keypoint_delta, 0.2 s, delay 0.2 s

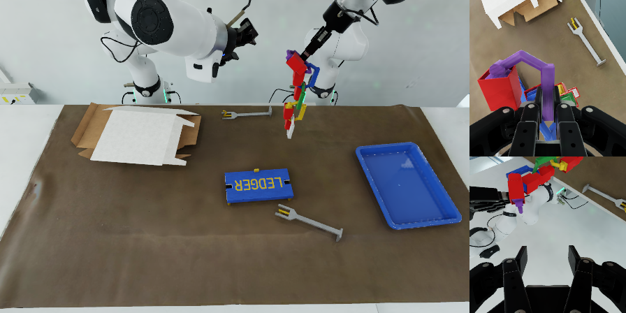R 33 423 643, 46 57 68, -72 69 -8, 56. L 217 500 721, -49 87 -5, 41 28 87, 14. Camera 876, 2 82 58, 100 -2 0

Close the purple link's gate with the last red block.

R500500501497503499504496500 L546495506518506489536519509
